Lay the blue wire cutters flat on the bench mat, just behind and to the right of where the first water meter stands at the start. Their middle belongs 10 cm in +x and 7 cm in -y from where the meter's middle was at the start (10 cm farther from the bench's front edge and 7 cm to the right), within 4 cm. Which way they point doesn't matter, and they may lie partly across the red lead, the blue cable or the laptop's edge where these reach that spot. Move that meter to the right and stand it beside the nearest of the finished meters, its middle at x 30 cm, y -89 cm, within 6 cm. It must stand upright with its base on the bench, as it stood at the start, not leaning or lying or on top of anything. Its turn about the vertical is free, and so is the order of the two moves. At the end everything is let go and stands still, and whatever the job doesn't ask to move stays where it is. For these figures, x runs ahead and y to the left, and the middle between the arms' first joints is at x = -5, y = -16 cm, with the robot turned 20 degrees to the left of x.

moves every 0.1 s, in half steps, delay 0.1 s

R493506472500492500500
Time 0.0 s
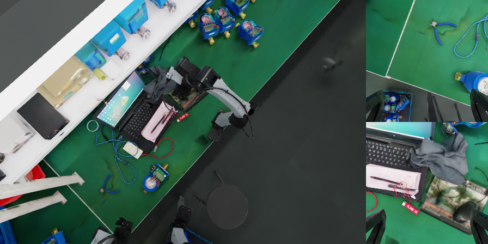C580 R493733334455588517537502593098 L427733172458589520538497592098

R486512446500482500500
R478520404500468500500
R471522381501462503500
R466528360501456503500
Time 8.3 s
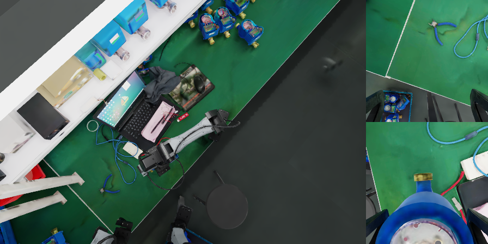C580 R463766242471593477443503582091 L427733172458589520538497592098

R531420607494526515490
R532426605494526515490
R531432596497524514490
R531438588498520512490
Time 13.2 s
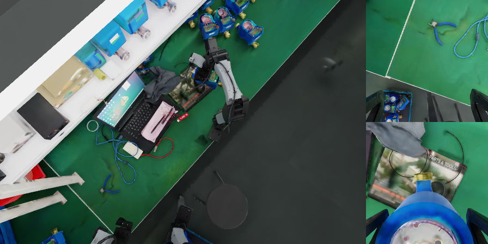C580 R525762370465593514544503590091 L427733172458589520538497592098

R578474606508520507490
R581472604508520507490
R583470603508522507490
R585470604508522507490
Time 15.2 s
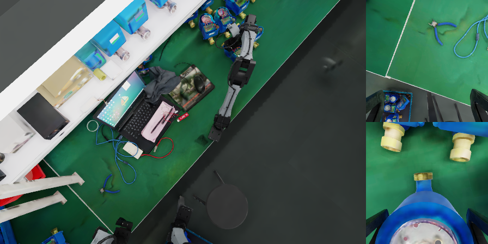C580 R574787424476592530583504556091 L427733172458589520538497592098

R499530504
R499530504
R499530504
R499530504
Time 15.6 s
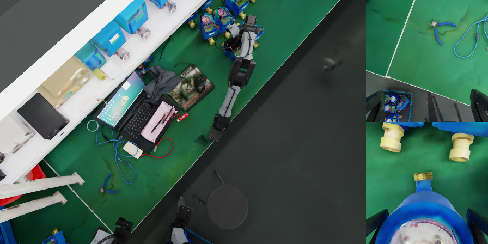C580 R574787424476592531583503556091 L427733172458589520538497592098

R499530504
R499530504
R499530504
R499530504
R499530504
R499530504
R499530504
R499530504
R499530504
R499518502498498499514 L485518512498498495492
R500508500500500500508 L469536525496498492492
R499508502500500500507 L442568542493494485482
R496510494 L430594551491490478485
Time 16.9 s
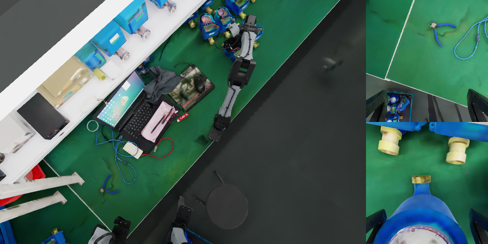C580 R574787425476591533583501556097 L422737176460590520540497592084

R496492494500498500500 L421610558489486472477
R497474497505500498500 L418614559488484470484
R497448497510500497500 L418614559488484474480
R496426494515500495500 L411604561490484481486
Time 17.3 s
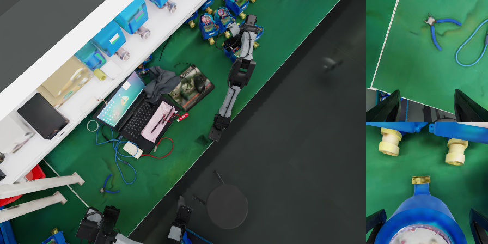C580 R574784425477591535583500556097 L409758186477597512536497593055

R496414492517500495500 L420598556492486486485
R495414490518500496500 L422600555495486492491
R494428487515500495500 L437596545496488494492
R492440486512498496500 L448592538496490494500
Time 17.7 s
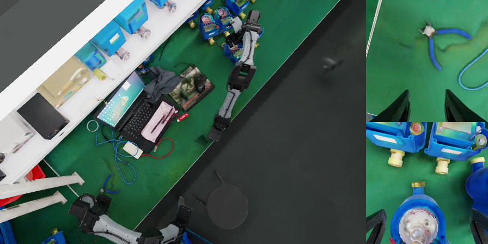C580 R574767425480586547583489555098 L396777195485599507531498595039

R495466485 L459578530496494499500
R496484488500500500500 L463568525
R495500492 L474554518
R495506492 L484550513
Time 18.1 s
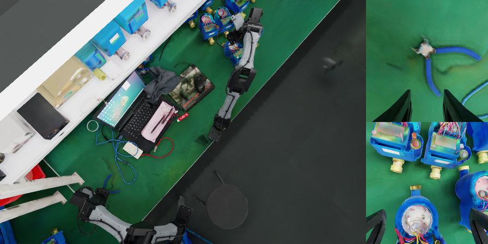C580 R574761425481584551583485554098 L390788200485599507530498595037

R495506492 L495538507
R495506492 L501528503
R495506490 L504520500
R495506490 L504518501
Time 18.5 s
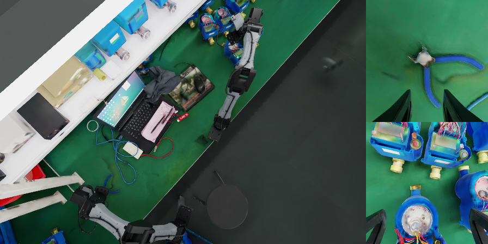C580 R574761425481584551583485554098 L389791200484599507530498595037

R497506490 L504518500
R496506492 L504518501
R496508492 L504518501
R496508492 L504518501
R496506492 L504518501
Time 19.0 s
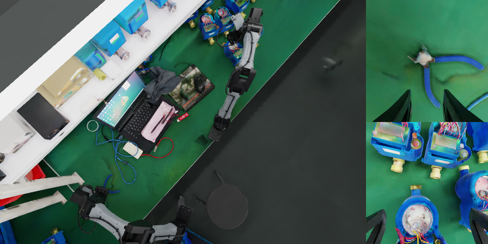C580 R574761425481584551583485554098 L389791201484599507530498596037

R496506492 L504518501
R496508492 L504516500
R496508492 L503512499
R496508492 L501506498
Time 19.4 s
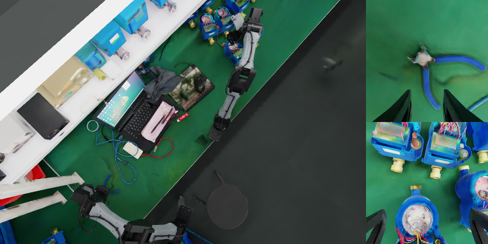C580 R574761425481584551583485554098 L389792201485599506529499596037

R496508492
R496508492
R496508492
R498506495
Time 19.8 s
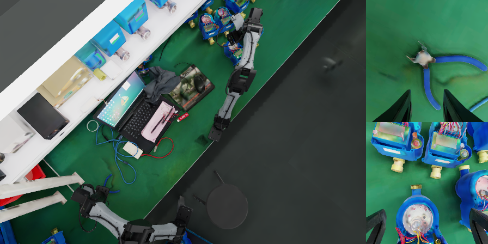C580 R574761424481584551583486554098 L389793201486599505529499596037

R498506495
R499506497
R499506497
R499506497
R499506497 L502512501499500497500
R499506497 L501524503498500495500
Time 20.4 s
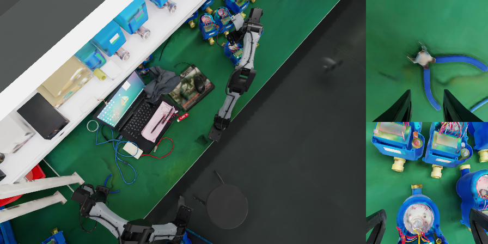C580 R574761424481584551583486554098 L389793201486599505529499596037

R499506497 L504542500495502490500
R499506497 L507552498494502487500
R499506497 L509552499494502487500
R499506497 L507546498495502490500
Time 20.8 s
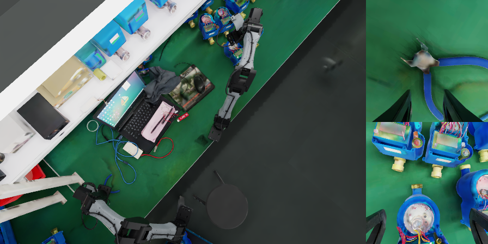C580 R574761424481584550583486554098 L391803200494600502529500596037

R499506497 L506534500496502492500
R499506497 L504526500498502495500
R499506497 L504522500
R499506497 L504522501
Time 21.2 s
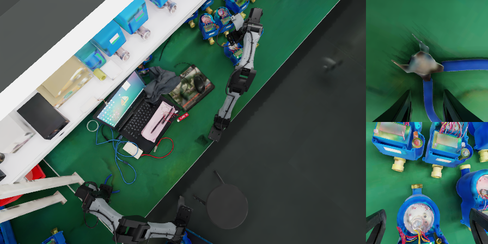C580 R574761424481584550583486554098 L391805200496600501529500596037

R499506497 L504522500
L504522500
L504522501498502495463
L504520501498502495463
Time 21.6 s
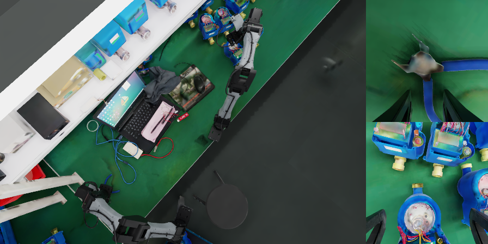C580 R574762424481585550583487554098 L391805200495600501529500596013

L506522496496500494487
L505520498496502494491
L506520496498502495491
L504518495498502495491
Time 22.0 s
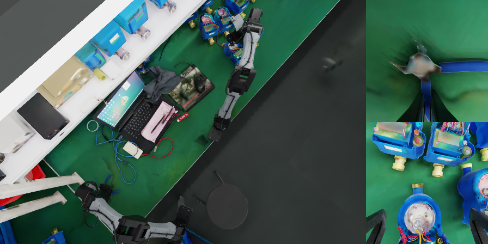C580 R574762423481585550583487554098 L391805200495600501528500596010

L514492492498502495491
L524464487498502495491
L535434487
L543402486499504497491
L539384504502508505491
L536378518506510513491
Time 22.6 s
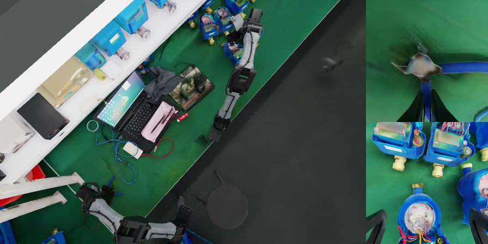C580 R574762423481585550583487554098 L399799198503600497529502596010

L530398528506512513491
L526418527507512511491
L508456518505508508491
L491480514505504508491
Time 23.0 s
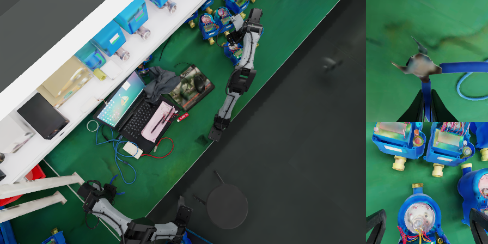C580 R574762423481585550583487554098 L403790202501600498534501594010

L489480507504502508491
L492480505504502506491
L494480504504502506491
L494480504504502506491
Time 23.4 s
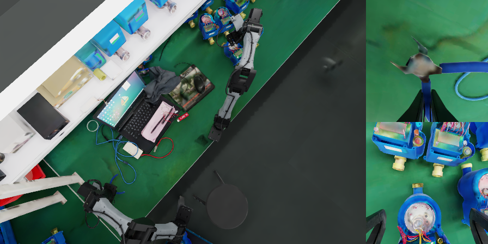C580 R574762423481585550583487554098 L403790202500600498535501594010

L494480504504502506491
L497480503
L497480503
L497480503
L497480503
L497480503
L497480503
L497480503
L497480503
L520480520503506503491
L543480535503508503491
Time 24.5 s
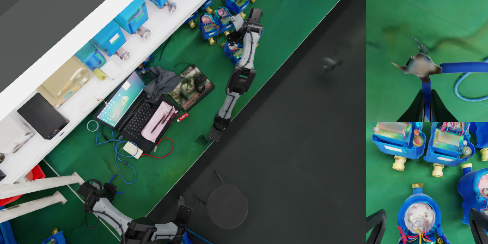C580 R574762423481585550583487554098 L403790203500600499535501594010

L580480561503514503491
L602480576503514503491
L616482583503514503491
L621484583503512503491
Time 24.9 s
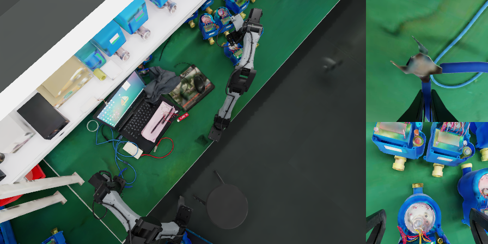C580 R574762423481585550583487554098 L419789215499600499546501589010

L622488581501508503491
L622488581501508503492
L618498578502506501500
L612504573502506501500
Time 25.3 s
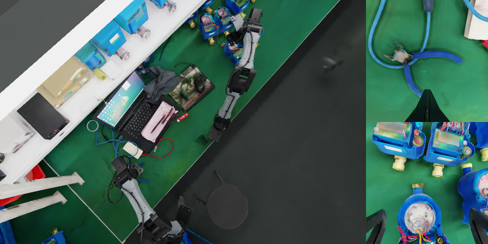C580 R574762423481585550583487554098 L440789231498600500557501582000

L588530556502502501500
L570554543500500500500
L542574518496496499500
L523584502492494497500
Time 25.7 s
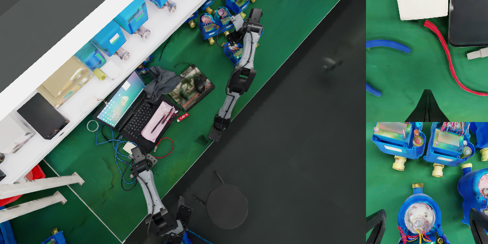C580 R574762423481585550583487554098 L453793242496600505561498579000

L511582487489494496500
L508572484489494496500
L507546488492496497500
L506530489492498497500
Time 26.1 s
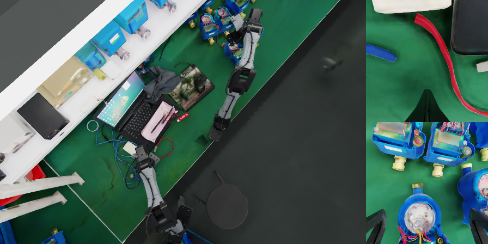C580 R574762423481585550583487554098 L454803242497600503559499581000

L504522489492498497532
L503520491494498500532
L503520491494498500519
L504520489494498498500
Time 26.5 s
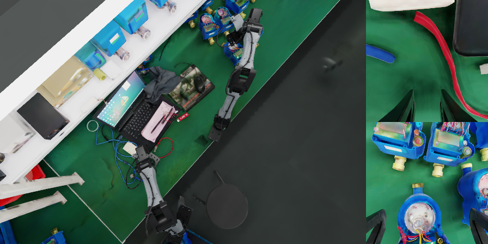C580 R574762423481585550583487554098 L454803242497600503559499581031

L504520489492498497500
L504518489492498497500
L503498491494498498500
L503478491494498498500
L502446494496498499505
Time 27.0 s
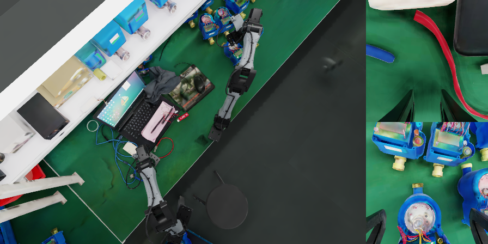C580 R574762423481585550583487554098 L454803240498600501559501581031

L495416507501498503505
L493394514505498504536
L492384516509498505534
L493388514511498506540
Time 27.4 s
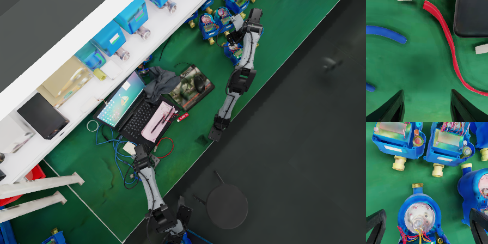C580 R574762423481585550583487554098 L455791240500600497559503581068

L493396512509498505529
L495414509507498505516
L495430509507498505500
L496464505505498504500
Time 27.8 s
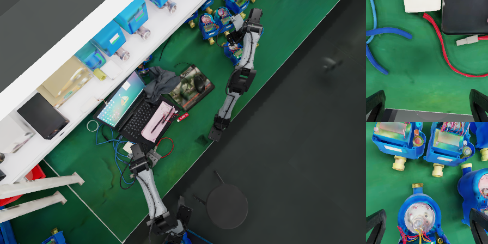C580 R574762423481585550583487554098 L454777241499600499559501581097

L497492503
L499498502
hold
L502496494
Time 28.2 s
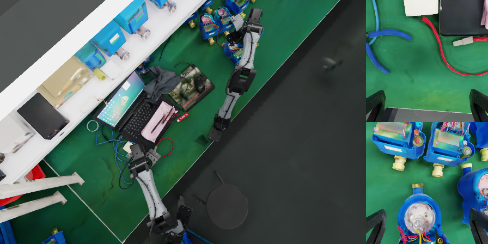C580 R574762423481585550583487554098 L454777241498600500559501581097

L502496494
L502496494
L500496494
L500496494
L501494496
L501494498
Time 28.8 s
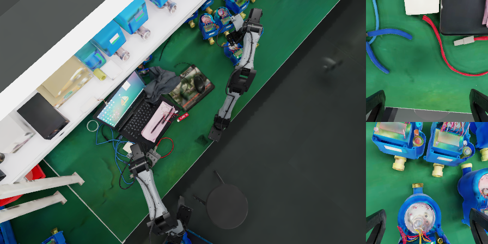C580 R574762423481585550583487554098 L454777241498600500559501581097

L499494497
L499494497
L499494497
L499494497
L483504483505496504490
L465514468507494505490
L442528444510490508476
L418540427511488510480
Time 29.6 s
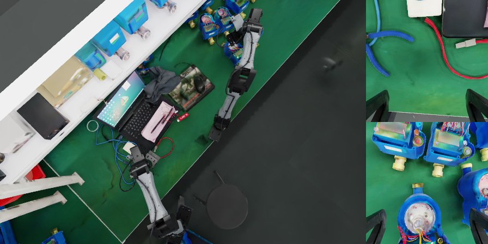C580 R574762423481585550583487554098 L450780239495600506556498583078

L419542419509490510475
L426540424507494509484
L439534435505496508482
L446532444504498506488
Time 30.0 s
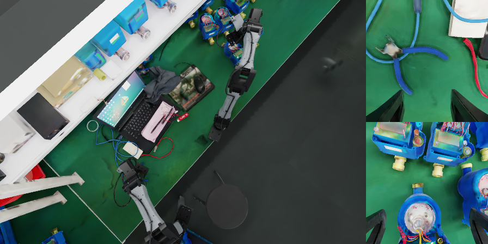C580 R574762423481585550583487554098 L438786228488599512549496587051

L459524455502500505488
L466520464503500503493
L482510479
L492504486
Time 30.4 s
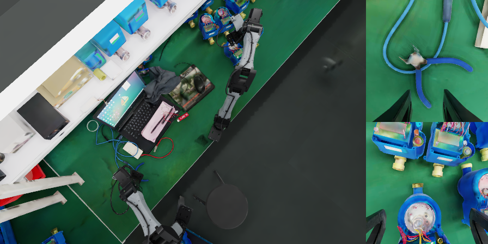C580 R574762423481585550583487554098 L431790221484598513547495588037

L496500494
L496500494
L495500496
L495500496
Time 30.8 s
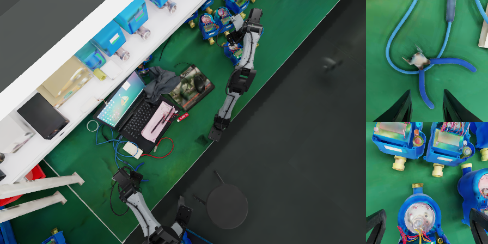C580 R574762423481585550583487554098 L431790221484598513548495588037

L495500496
L495500496
L495500496
L497500497
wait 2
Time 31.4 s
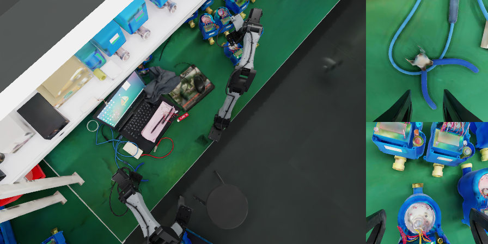C580 R574762423481585550583487554098 L431790220484598513548496588037

hold
L504514501497502497500
L508530501492502493500
L511552498487502489500
L515574493481502482500
L519586490480502480500
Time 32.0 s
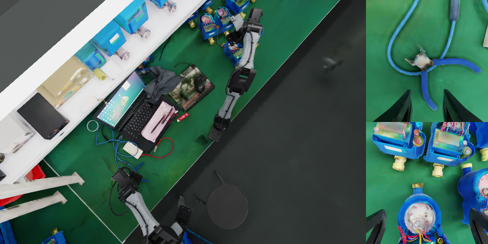C580 R574762423481585550583487554098 L431793220486598511548496588037

L519584488480502480500
L519568490482502485500
L516560491484502486500
L513542494489502490500
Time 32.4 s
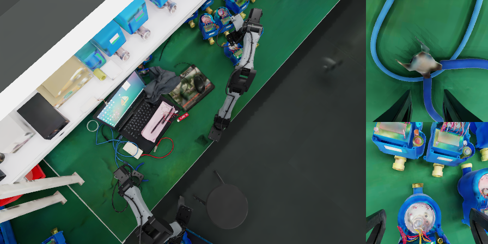C580 R574762423481585550583487554098 L433803218495600503548500588037

L511530498492502493500
L509520499495502496500
L509520499495502496500
L509520499495502496464
